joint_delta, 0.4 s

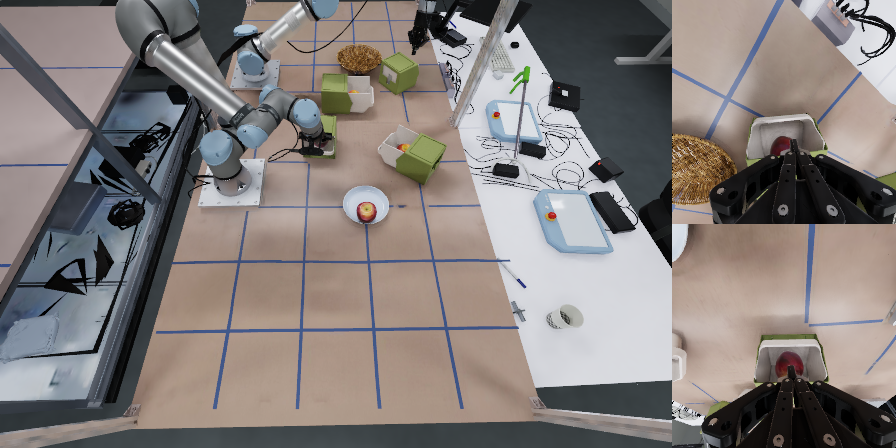R joints 64 -106 136 -109 -63 65, 357 -262 144, 5 50 -87, -100 9 0, 0. L joints -78 -148 -29 -101 77 -22, 835 354 144, -10 -24 -97, 57 -81 14, 0. Camera 424 -1133 1005, 0 49 -87, 100 -1 0

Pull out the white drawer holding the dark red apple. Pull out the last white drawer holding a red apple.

R571618574276514575500 L499433519478475515500
